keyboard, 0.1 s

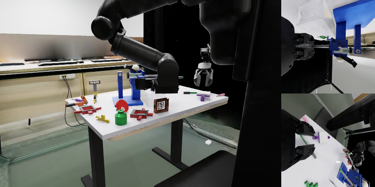R 385 251 1113, -28 68 -68, -90 6 43, 35. L 108 179 946, 4 6 100, -1 -100 6, 12. Camera 313, 0 26 96, 100 0 0

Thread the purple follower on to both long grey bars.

R> d2 f1 q1 L> x12
